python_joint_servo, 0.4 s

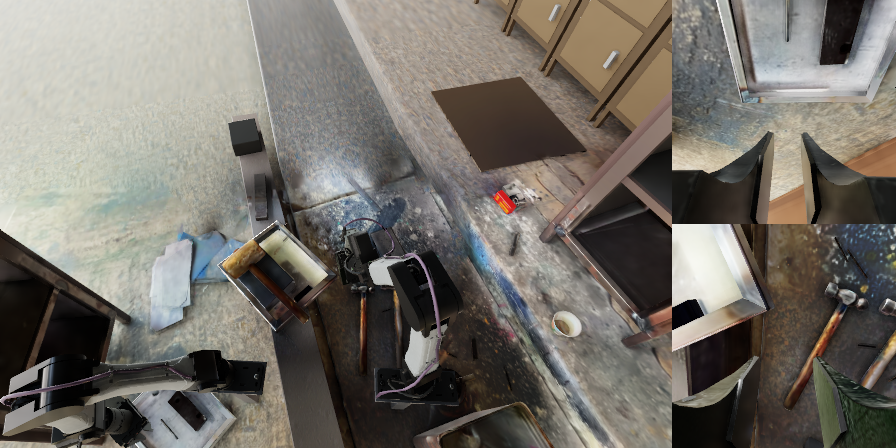R joints 26 104 44 6 -6 6, 323 -68 358, 47 34 -81, 40 -90 -15, 43. L joints 113 134 51 -6 3 58, -129 496 213, 4 3 -100, 82 -58 1, 22. Camera -157 -48 1362, 56 2 -83, 5 -100 0
right.servo_j([0.453, 1.818, 0.765, 0.100, -0.100, 0.113])
right.gripper.move(0.043)
left.servo_j([1.971, 2.331, 0.884, -0.106, 0.048, 1.018])
left.gripper.move(0.022)

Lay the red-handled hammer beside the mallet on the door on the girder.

right.servo_j([0.304, 1.801, 0.640, 0.165, -0.096, 0.081])
right.gripper.move(0.044)
